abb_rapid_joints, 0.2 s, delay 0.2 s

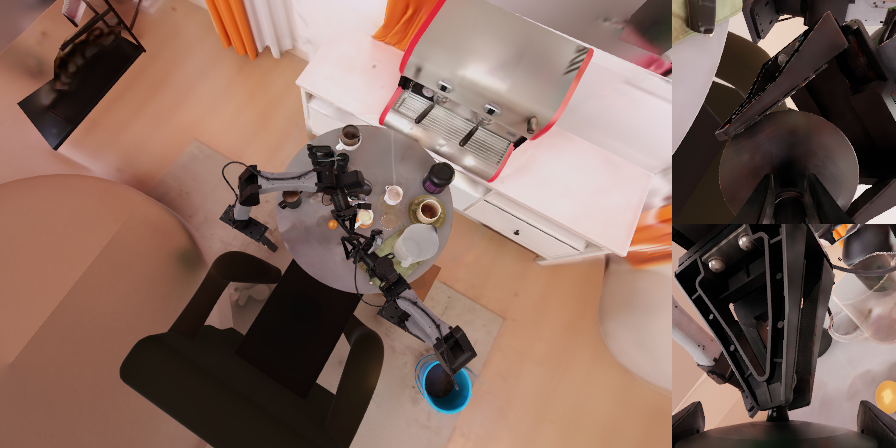R joints 67 64 28 26 -4 44, 137 -51 222, 32 93 -17, 63 -34 -70, 74. L joints -52 114 101 -53 61 -40, 157 -39 231, -56 -70 -44, -10 -47 88, 16. Camera -78 -115 1263, 22 13 -97, 51 -86 0
T_ROB_R: MoveAbsJ [66.8,63.8,27.8,26.2,-4.1,44.1], vmax, fine, tool0;
T_ROB_R: g_MoveTo 74.1;
T_ROB_L: MoveAbsJ [-52.1,113.6,101.4,-53.1,61.0,-40.2], vmax, fine, tool0;
T_ROB_L: g_MoveTo 15.7;

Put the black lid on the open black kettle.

T_ROB_R: g_MoveTo 69.6;
T_ROB_L: g_MoveTo 11.1;
